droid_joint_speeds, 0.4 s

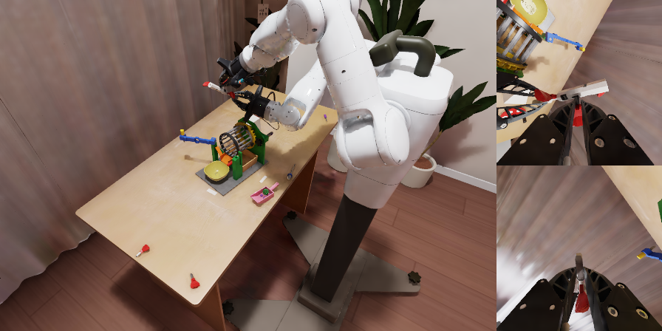R joints -3 -63 -35 -104 -113 -8 84, 562 -39 282, 100 5 7, 1 74 -68, 10. L joints -54 -97 60 -92 46 -26 -15, 577 -3 349, 73 0 -69, 58 52 62, 11. Camera -54 745 856, 41 -59 -69, -82 -57 0

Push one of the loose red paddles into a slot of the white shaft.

[0.00, 0.00, 0.00, 0.00, 0.00, 0.00, 0.00, 1.00, 0.02, 0.02, 0.02, -0.04, 0.02, 0.05, -0.02, 1.00]
